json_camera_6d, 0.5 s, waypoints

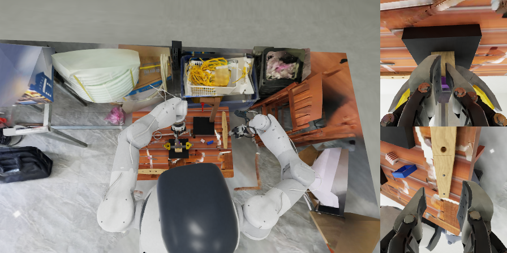R 259 46 1298, -51 25 82, 86 15 49, 38. L -68 48 1285, -1 59 81, 100 0 1, 3. Camera 1325, 0 -30 -95
{"right": {"position": [0.259, 0.046, 1.298], "rotation": [0.002, -0.957, 0.292, 0.859, 0.151, 0.489], "gripper": 0.038}, "left": {"position": [-0.068, 0.048, 1.285], "rotation": [0.000, -0.808, 0.589, 1.000, 0.005, 0.006], "gripper": 0.003}}

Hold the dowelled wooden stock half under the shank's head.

{"right": {"position": [0.256, 0.048, 1.306], "rotation": [0.006, -0.956, 0.294, 0.858, 0.156, 0.489], "gripper": 0.038}, "left": {"position": [-0.068, 0.048, 1.285], "rotation": [0.000, -0.808, 0.589, 1.000, 0.004, 0.007], "gripper": 0.003}}
